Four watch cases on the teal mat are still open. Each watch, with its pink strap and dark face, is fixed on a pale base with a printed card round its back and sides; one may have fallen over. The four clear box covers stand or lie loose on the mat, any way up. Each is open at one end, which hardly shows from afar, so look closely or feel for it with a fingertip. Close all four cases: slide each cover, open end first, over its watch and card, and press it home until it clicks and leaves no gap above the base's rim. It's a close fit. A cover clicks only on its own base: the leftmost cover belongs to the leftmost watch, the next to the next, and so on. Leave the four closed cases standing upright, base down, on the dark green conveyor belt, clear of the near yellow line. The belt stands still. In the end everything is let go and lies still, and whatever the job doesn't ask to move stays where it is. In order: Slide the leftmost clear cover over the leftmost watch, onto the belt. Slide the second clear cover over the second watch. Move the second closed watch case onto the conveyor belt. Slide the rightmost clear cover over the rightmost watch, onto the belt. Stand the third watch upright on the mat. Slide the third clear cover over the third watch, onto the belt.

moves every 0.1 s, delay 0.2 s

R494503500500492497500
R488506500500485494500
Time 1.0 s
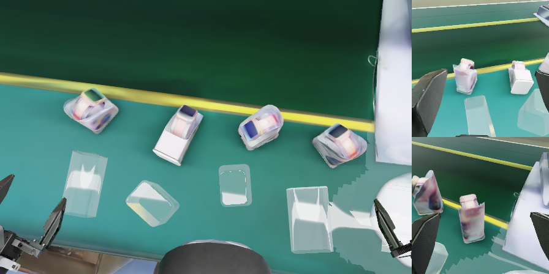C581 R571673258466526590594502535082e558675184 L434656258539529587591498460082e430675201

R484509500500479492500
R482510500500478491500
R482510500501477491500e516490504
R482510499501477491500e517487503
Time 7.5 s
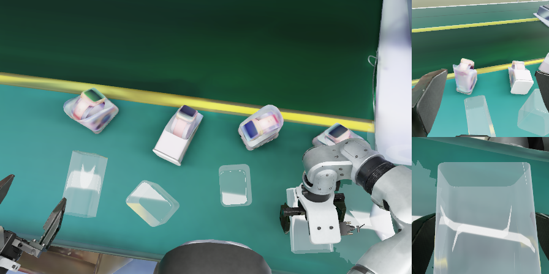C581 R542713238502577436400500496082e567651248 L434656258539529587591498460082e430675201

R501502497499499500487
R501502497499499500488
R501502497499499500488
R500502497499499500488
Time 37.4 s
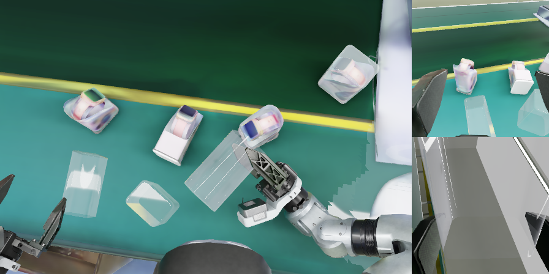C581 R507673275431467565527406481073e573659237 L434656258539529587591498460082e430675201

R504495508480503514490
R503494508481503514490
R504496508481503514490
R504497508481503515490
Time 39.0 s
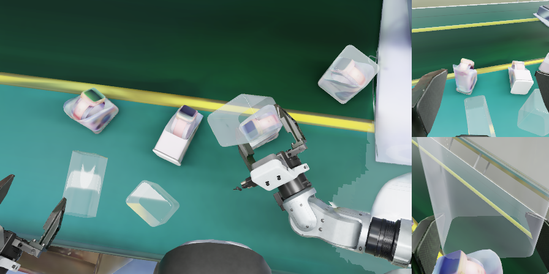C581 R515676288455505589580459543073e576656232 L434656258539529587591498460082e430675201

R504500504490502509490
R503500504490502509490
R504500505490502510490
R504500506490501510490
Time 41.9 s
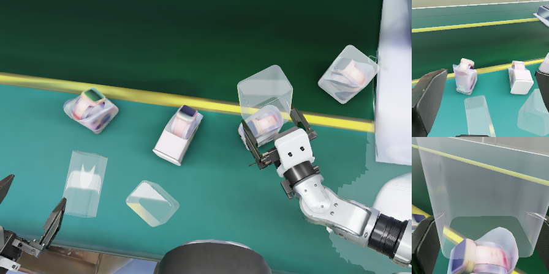C581 R519683292457520588590500544073e577657230 L434656258539529587591498460082e430675201

R500506496
R501504494
R503503492
R501501491
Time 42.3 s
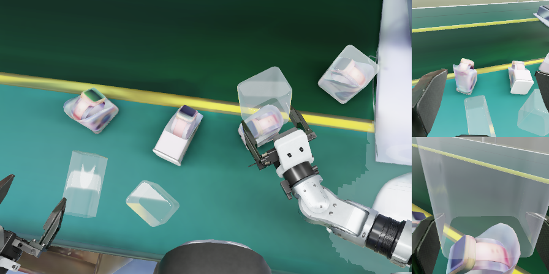C581 R519685292457520588590500544073e577658230 L434656258539529587591498460082e430675201

R500502492505498504490
R500504493510499507490
R499506496512499507490
R497506497510499504490
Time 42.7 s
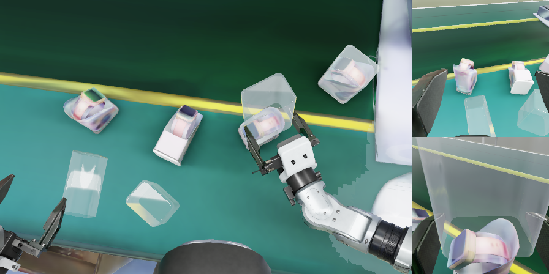C581 R520685290456516588590501544073e577659228 L434656258539529587591498460082e430675201

R496506497508499503490
R496508496507499503490
R496510497504499502490
R495513498
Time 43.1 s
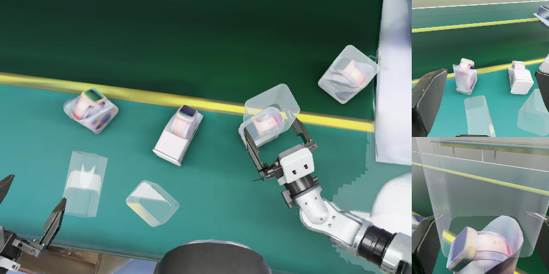C581 R519686289456503590590501544073e575665225 L434656258539529587591498460082e430675201

R495514498
R495514498
R496514497
R496515497e494510494
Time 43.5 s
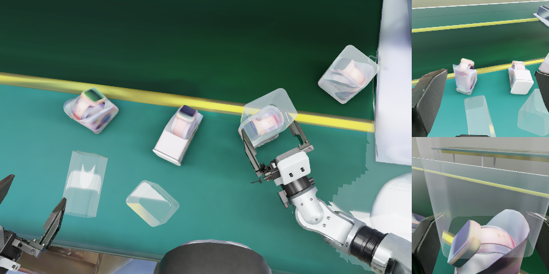C581 R519689289456499590590500544073e573669225 L434656258539529587591498460082e430675201

R496516497e494511494
R497515499
R497515499
R496515498
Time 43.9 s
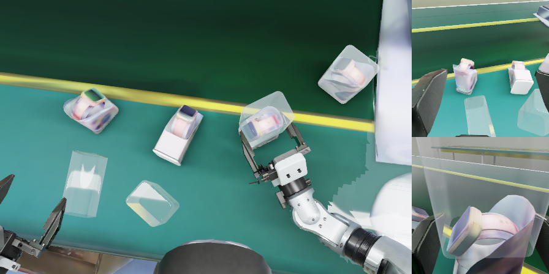C581 R518693289456499590590500544073e571672224 L434656258539529587591498460082e430675201

R496515498
R496511498
R497512497
R496513496
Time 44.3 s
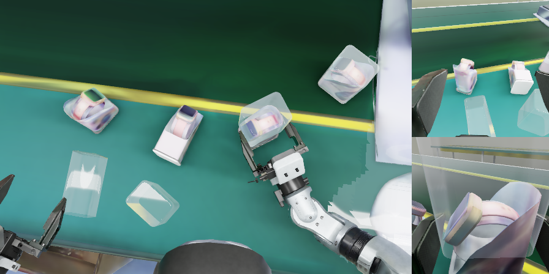C581 R518697290456499590590500544073e569675224 L434656258539529587591498460082e430675201

R496515496
R495514495
R495514495
R495513495
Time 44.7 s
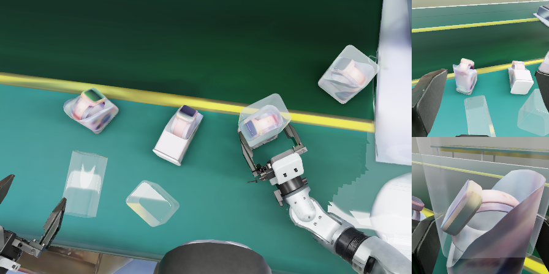C581 R518700290456499590590500544073e567676223 L434656258539529587591498460082e430675201

R495513495
R495513495498498500490
R495512495498498500490
R495511495498498500490
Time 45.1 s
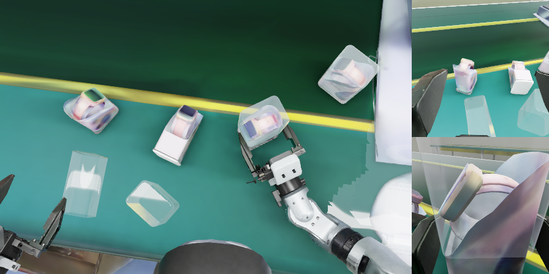C581 R518703290457499590590500543073e565678223 L434656258539529587591498460082e430675201

R495508495
R495506495
R495505495
R495505495
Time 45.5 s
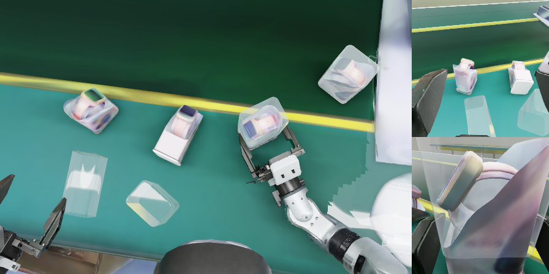C581 R518705290457499590590500543073e564679223 L434656258539529587591498460082e430675201

R495505495498498500490
R496504496
R497503497
R499502499
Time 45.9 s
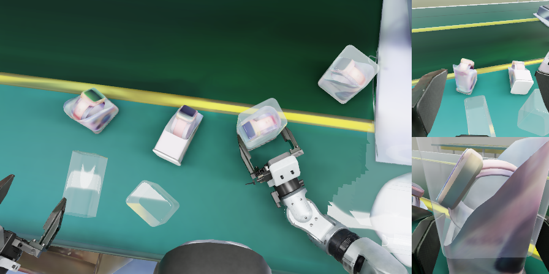C581 R517705289456499590590500544073e564679223 L434656258539529587591498460082e430675201

hold
hold
hold
R500500500500500501514
R500500500500500501510
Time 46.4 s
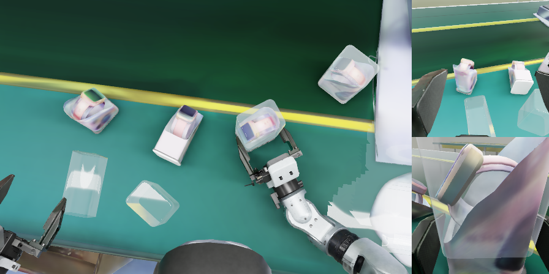C581 R517706289455500589589500545073e564679223 L434656258539529587591498460082e430675201

R500500500500500500508
R502499501
R502500501
hold
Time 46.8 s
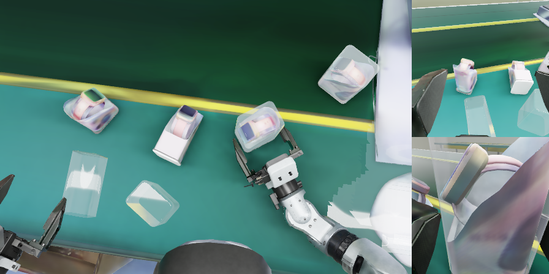C581 R516706288454500589589501546081e564679223 L434656258539529587591498460082e430675201

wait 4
R501483503499500502500
R502466505499500503500
R500468504499499503500
R496479502500499503500
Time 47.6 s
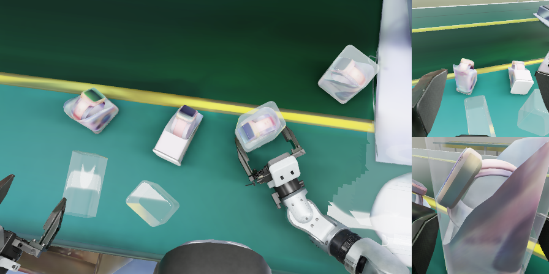C581 R517703289455501589589501545081e565678223 L434656258539529587591498460082e430675201

R497492502500500502479
R499495502501500501479
R500496502501500501487
R500496501501500501488
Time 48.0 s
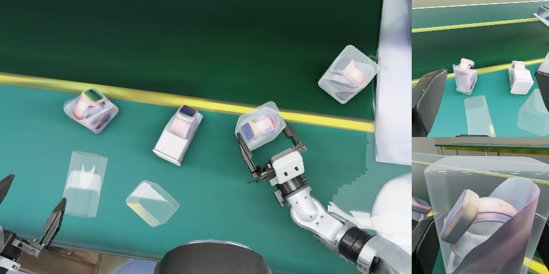C581 R517698289454501589589503546073e569674224 L434656258539529587591498460082e430675201

R500496501501500501488
R500496502501500501488
R500497501
R500498501
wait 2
